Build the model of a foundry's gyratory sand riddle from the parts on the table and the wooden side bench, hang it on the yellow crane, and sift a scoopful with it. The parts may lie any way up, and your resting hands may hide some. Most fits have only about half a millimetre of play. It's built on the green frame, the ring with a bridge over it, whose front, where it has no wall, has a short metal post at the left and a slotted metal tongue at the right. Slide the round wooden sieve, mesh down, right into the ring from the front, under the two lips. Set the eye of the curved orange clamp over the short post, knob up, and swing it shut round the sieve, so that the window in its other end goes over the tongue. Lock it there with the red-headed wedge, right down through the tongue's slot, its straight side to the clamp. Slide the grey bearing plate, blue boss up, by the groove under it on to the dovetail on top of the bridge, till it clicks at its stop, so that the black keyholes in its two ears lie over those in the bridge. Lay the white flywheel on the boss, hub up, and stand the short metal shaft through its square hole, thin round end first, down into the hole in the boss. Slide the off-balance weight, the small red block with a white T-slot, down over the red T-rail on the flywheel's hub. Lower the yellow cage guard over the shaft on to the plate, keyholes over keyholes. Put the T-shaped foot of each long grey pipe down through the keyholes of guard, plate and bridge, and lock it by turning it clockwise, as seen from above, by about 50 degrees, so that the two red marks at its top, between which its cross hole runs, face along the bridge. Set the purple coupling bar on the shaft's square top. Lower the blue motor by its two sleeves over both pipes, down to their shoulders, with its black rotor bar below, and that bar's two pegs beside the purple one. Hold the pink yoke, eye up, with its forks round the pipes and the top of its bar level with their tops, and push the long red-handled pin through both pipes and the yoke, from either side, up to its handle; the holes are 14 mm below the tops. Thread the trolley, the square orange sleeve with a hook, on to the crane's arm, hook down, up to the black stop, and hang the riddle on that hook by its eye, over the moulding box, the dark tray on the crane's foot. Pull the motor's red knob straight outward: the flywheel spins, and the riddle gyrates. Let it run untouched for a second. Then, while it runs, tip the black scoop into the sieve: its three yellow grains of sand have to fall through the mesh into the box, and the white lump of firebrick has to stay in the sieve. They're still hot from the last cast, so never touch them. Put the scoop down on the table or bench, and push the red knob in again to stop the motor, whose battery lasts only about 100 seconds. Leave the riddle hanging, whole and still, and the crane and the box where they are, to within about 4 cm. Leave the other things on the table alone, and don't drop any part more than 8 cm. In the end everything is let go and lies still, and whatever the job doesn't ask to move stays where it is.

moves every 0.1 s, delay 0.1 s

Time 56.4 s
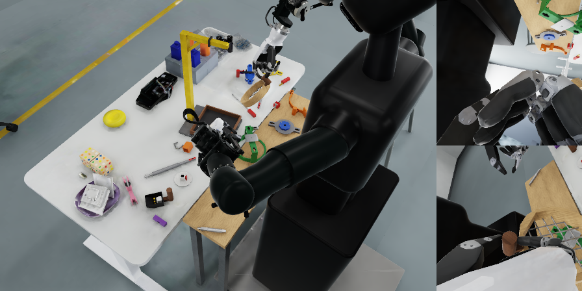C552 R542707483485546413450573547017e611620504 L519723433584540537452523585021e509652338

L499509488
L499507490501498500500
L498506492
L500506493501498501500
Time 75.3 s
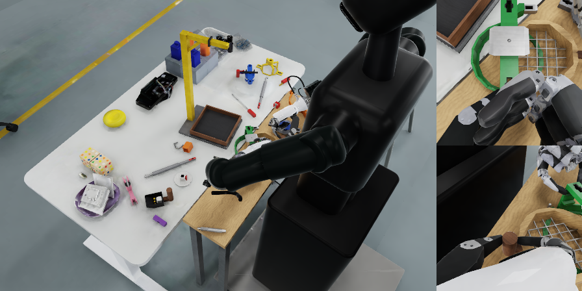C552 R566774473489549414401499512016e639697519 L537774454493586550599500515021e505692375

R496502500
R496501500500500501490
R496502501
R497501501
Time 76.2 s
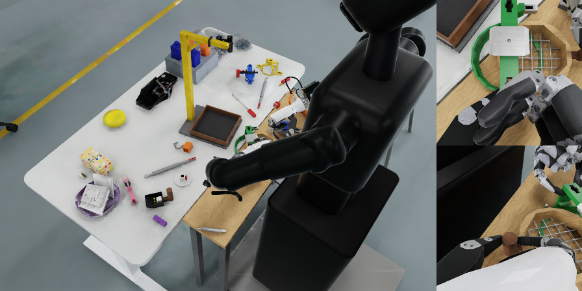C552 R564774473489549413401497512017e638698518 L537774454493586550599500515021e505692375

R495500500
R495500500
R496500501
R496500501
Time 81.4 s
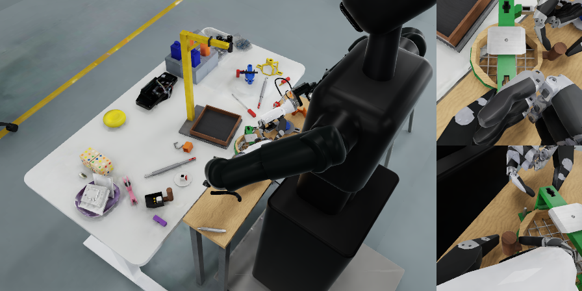C552 R554775472489549413401498512023e632701515 L538772453494586550599499514031e504690374

L500479488
L499487493
L498496498
hold
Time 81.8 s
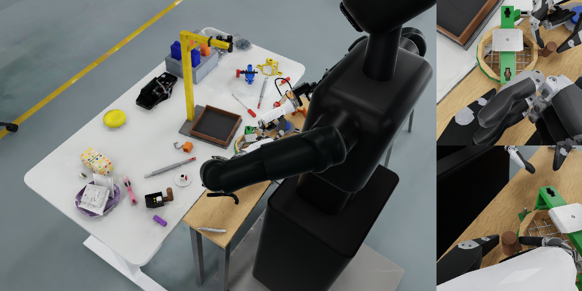C552 R554775472489549413401498512023e632701515 L538765449494586550599499514031e502685369

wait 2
R500497505
R501495510
R501493514
R500492514
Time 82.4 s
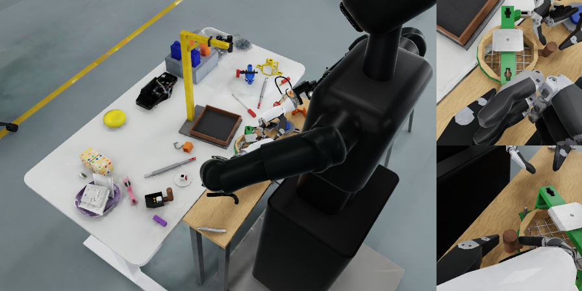C552 R554774474489548413401498511023e632700516 L538765449493586550599499514031e502685369

R500492514
R500492514
R498493515502501501500
R495493515503501501500
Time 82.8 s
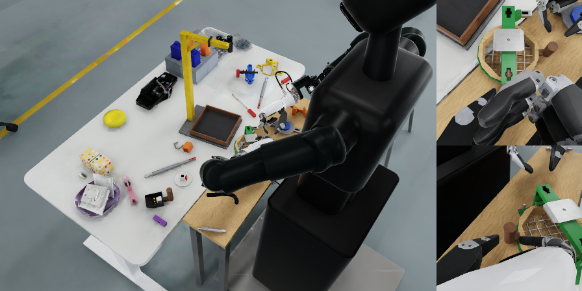C552 R555771478489549413401498512023e633698518 L538765449493586550599499515031e502685369

R496495510
R493495509503501501500
R490495509504502502500
R488493511505502502500e502499501
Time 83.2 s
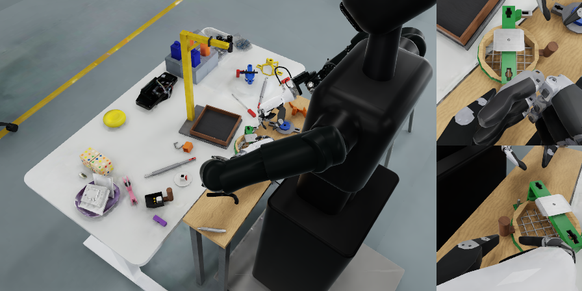C552 R552769482487552415401496513023e633696519 L538765449493586550599499515032e502685369

R491495509504501501500e503500500
R495497508503502501500
R493496509504503501500
R490495510505502502500
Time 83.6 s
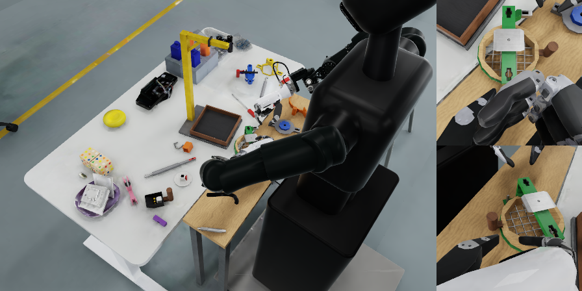C552 R549767486484556419401494515023e634696519 L538765449493586550599499515032e502685369

R489493511505502502500
R488493511505502502500
R489493511505502502500
R490494509504502502500
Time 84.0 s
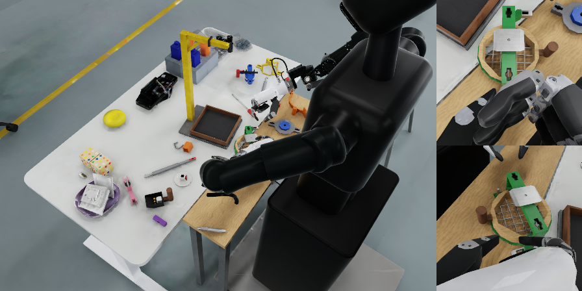C552 R545765489481561423402491517023e633694520 L538765449493586550599499515032e502685369

R491493509504502502500
R490493510504502502500
R489492511505503502500
R489492511505503502500
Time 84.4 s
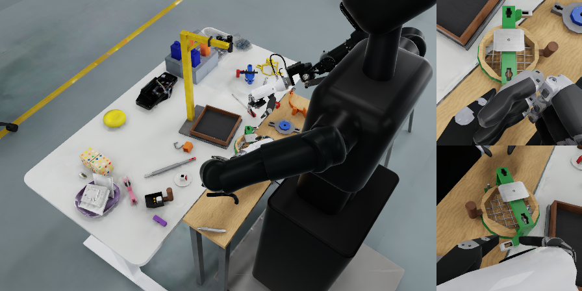C552 R541763493478565427403488519023e632693521 L538765449493586550599499515032e502685369

R489491510505502502500
R489492511505503502500
R489492511505503503500
R493495507503501502500
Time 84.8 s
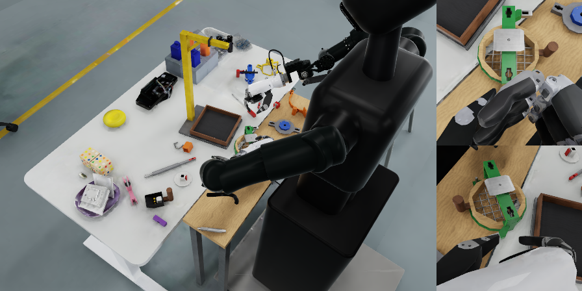C552 R537761497473569433404484522023e631691522 L538765449493586550599499515032e502685369

R493494507503503501500
R491493509505505501500
R489491510506506502500
R489492511506506502500
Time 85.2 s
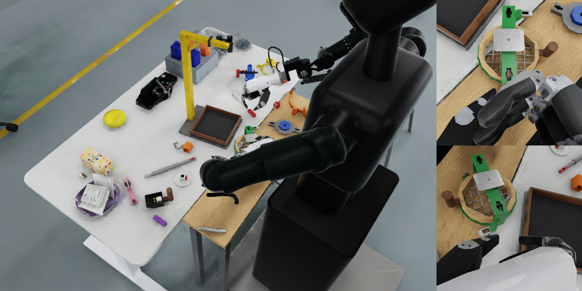C552 R534759500469572438405482526023e630690522 L538765449493586550599499515032e502685369

R492494508504504501500
R500500502503507499505
R507505498502510496505
R511509495501510495500
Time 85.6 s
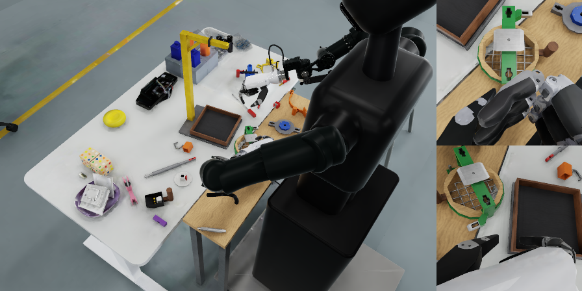C552 R532758502464576446408481534025e630690522 L538765449493586550599499515032e502685369

R512508497501509496500
R513508497500507497500e510506498
R514508499500506497500e511506498
R516509500499507496500
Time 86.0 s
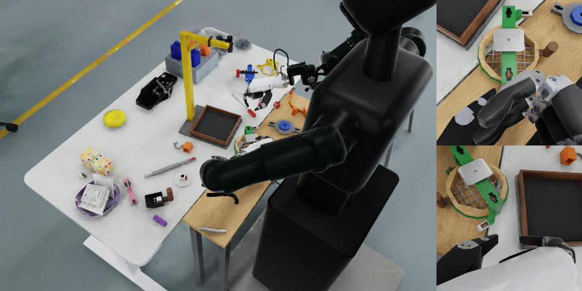C552 R537761501462579452412485545025e633691522 L538765449493586550599499515032e502685369

R515508499499507496500
R508505500500504498500
R509504501500504498500
R512505503501505497500
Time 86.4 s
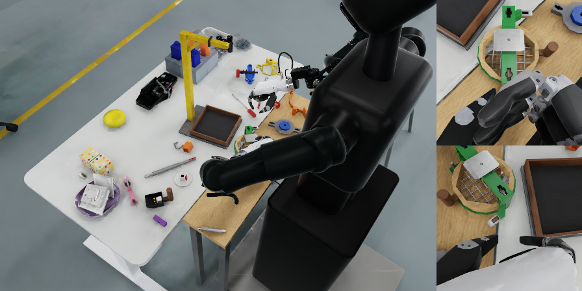C552 R541763501462580454415489552025e635692521 L538765449493586550599499515032e502685369

R515506503501506497500
R514505503500506497500
R514506503500506497500
R512505503500505497500
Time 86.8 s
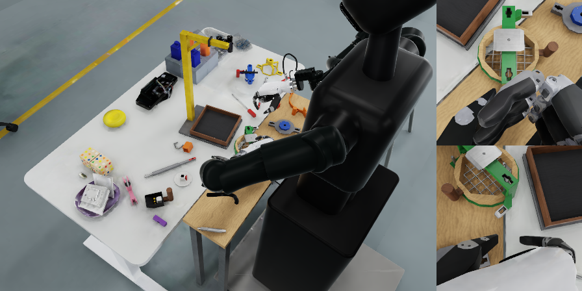C552 R546765502461582458419492558025e637692521 L538765449493586550599499515032e502685369

R512504503500505497500
R513504505501505497500
R514504506501505497500e511504497
R514504506501506497500e512505497
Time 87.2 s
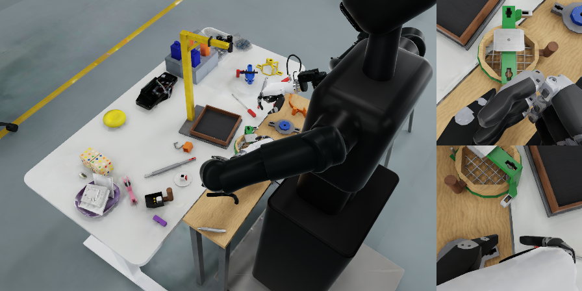C552 R551767504462584461423494564026e639693521 L538765449493586550599499515032e502685369

R517507505500506496500
R516505504500505497500
R511504503501504498500e531528476
R518512498499504495500e530531470
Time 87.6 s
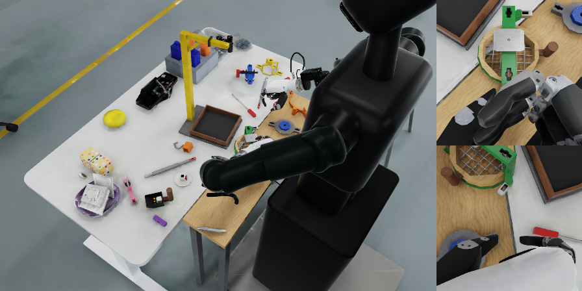C552 R554766508461586466428494569026e646697517 L538765449493586550599499515032e502685369

R520513496498505495500
R519509499499505496500
R518508499499505496500
R517507501500505496500
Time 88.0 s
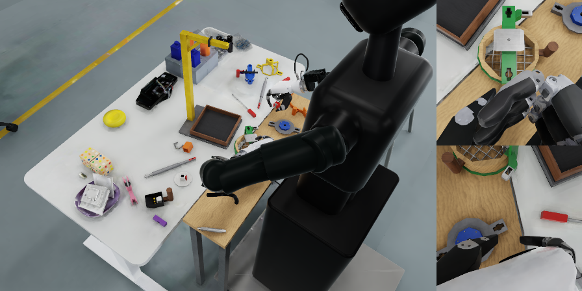C552 R560768509463588470432497573026e656707507 L538765449493586550599499515032e502685369

R517507500499505496500
R513506499499504497500
R512504501500504498500
R514503503500505498500
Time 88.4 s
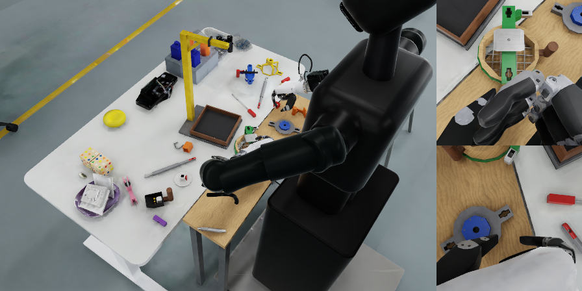C552 R565770511465590472437499577026e661712498 L538765449493586550599499515032e502685369

R515504503500505497500e509510476
R515504503500505497500e507509476
R514504501500504497500
R514504502500504497500
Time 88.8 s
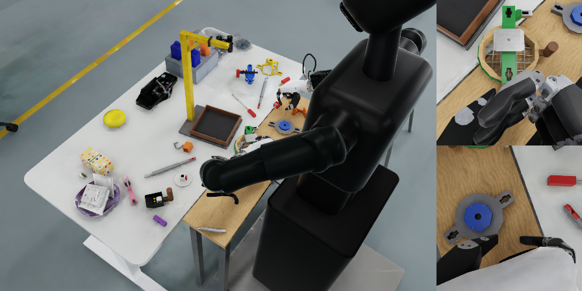C552 R571771513467591476442500581026e664715490 L538765449493586550599499515032e502685369

R513502505501505497500e504506481
R509502502501503498500e502507480
R507503499499502499500
R509502502500503499500
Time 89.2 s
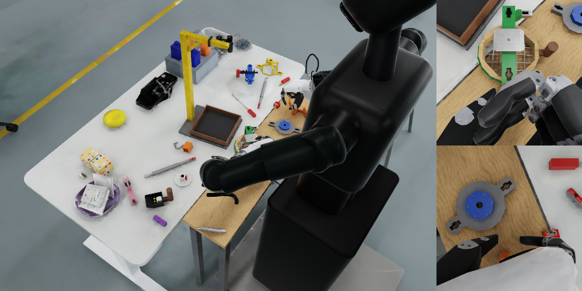C552 R575771515469593479446501584026e665717484 L538765449493586550599499515032e502685369

R510501504501503498500e502503486
R509501504501503498500e501505484
R507502499499503499500
R507501501500503499500
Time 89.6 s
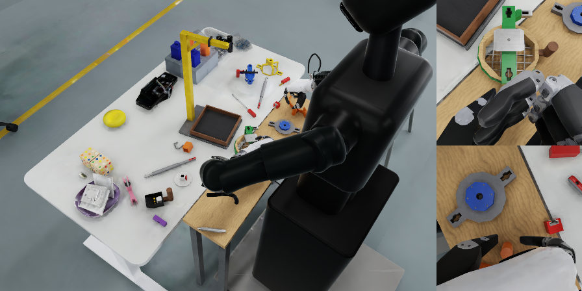C552 R578772516470594481449502586026e666718480 L538765449493586550599499515032e502685369

R507501503
R506501503501502499500
R506501503e499503490
R505500503500502499500e499503489
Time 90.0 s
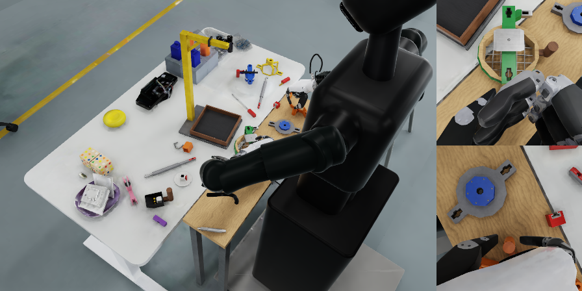C552 R581772517471594482451501587026e666718478 L538765449493586550599499515032e502685369

R505502499
R504500502500502499500
R505500503
R505500503501502499500
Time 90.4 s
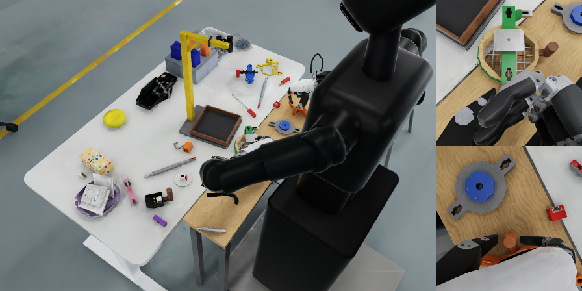C552 R582772517472594482453502588026e666718476 L538765449493586550599499515032e502685369

R506501502
R505501502501501499500
R505500503501501499500
R506500503501502499500
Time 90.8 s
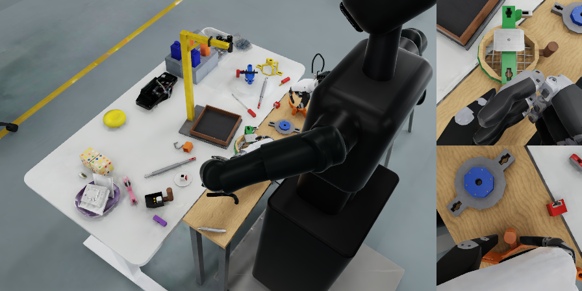C552 R584773518473595484454502589026e667718475 L538765449493586550599499515032e502685369

R505500503
R503500502
hold
Re498502496
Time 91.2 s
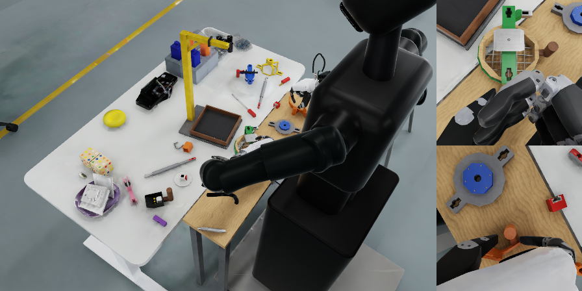C552 R585773518473595484455502589026e667718475 L538765449493586550599499515032e502685369

Re498502496
hold
hold
hold
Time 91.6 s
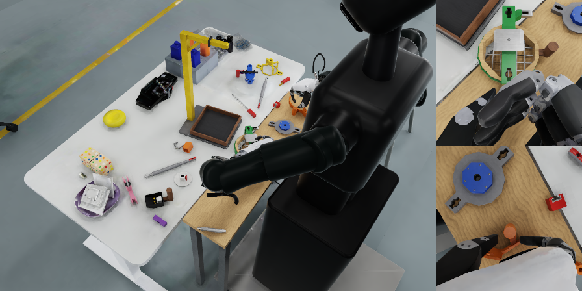C552 R585773519473595485455502589026e667718474 L538765449493586550599499515032e502685369

R499505500501499498500
R498510500503498497500
R497512499502498498500
R497511500502499500500
R496511500
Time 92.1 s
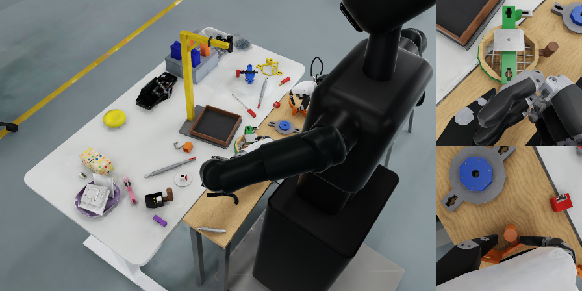C552 R585776518476596487454501589026e666719475 L538765449493586550599499515032e502685369

R496511499
R497506499e497500508
R498502500500500500471e499499508
R500499504501500499471
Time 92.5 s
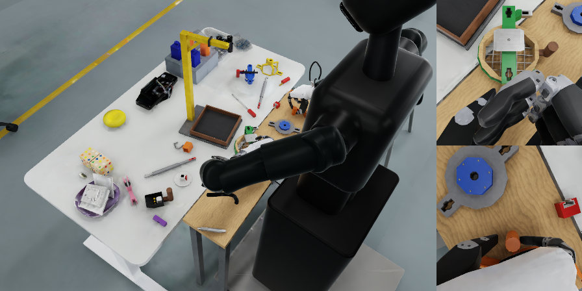C552 R584780517476596487453500588021e665719475 L538765449493586550599499515032e502685369

R499499502500500500488
R499499501500500500488
R499500501500500500488
R499490501
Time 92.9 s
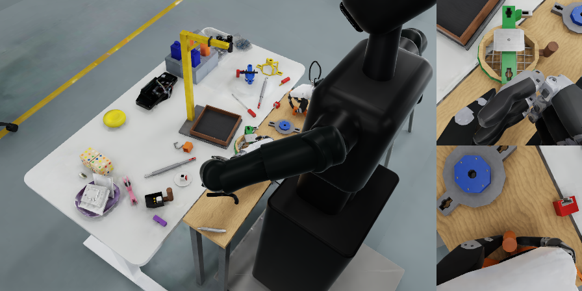C552 R584780518476596487453500588015e665719476 L538765449493586550599499515032e502685369

R499481501500500501490
R499475501500499504490
R502476499500499505490
R503486499
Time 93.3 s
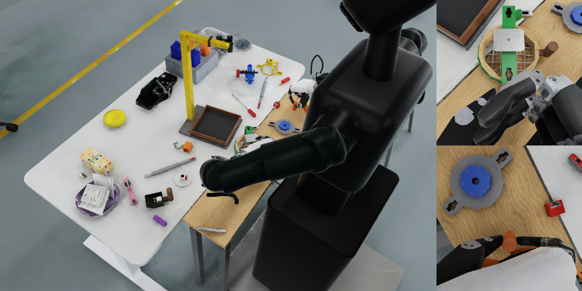C552 R583772518473595487453499588015e667718476 L538765449493586550599499515032e502685369

R502497499
hold
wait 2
R506493503500492500490
R510486506500484500490
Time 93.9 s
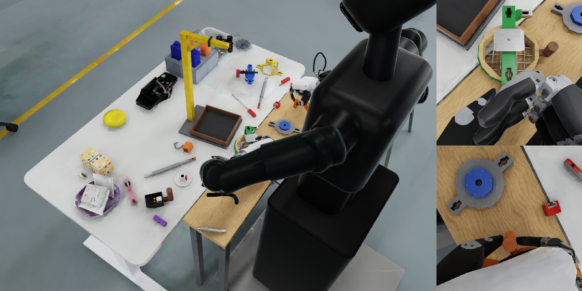C552 R583769518471595486451498587015e669716477 L538765449493586550599499515032e502685369

R516488509502483498490
R517494509502483498490
R512497506501489498490
R514499507501489498490
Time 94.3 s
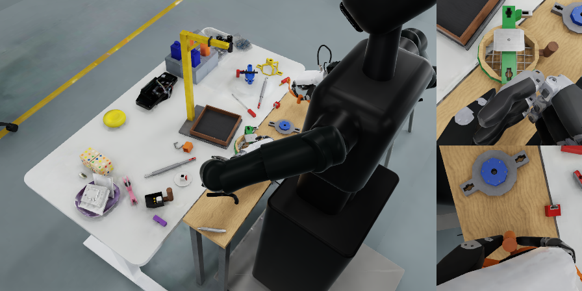C552 R587765520475595481432497574015e678706486 L538765449493586550599499515032e502685369

R513498506500484499490e514467526
R513500507501489498490e510471524
R514500509503489497490
R513499507501485499490
